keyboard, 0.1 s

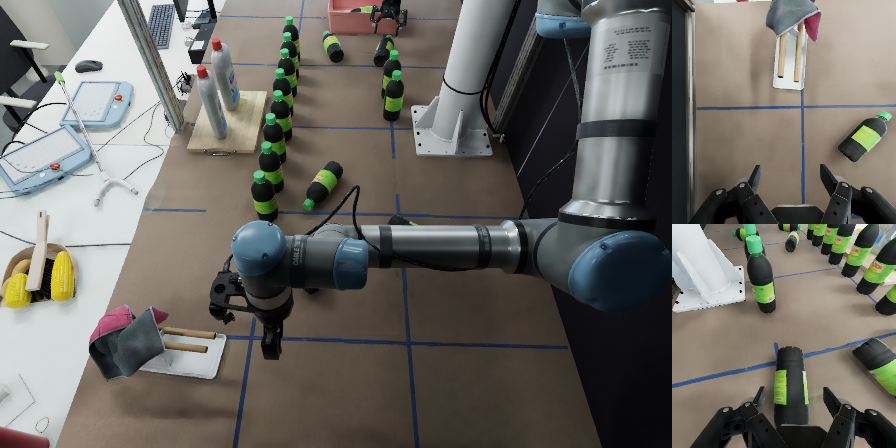R 206 897 1614, -14 87 -48, -96 0 28, 88. L -118 779 294, -2 100 -2, 4 2 100, 88. Camera 993, 0 81 58, 100 0 0

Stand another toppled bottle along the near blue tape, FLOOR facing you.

R> f4
